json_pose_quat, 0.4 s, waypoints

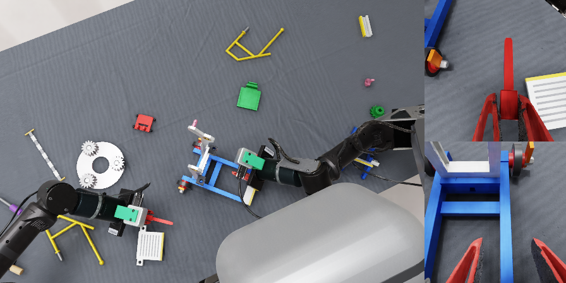R 309 -63 56, 52 49 -70, 68 -73 0, 42. L 294 218 86, -45 -52 -72, -77 64 2, 14. Camera 217 68 923, 21 -10 -97, -44 -90 0
{"right": {"position": [0.309, -0.063, 0.056], "rotation": [0.142, -0.858, -0.337, -0.359], "gripper": 0.042}, "left": {"position": [0.294, 0.218, 0.086], "rotation": [0.341, 0.398, -0.839, 0.149], "gripper": 0.014}}

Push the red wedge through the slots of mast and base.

{"left": {"position": [0.353, 0.232, 0.076], "rotation": [0.350, 0.368, -0.849, 0.147], "gripper": 0.000}}
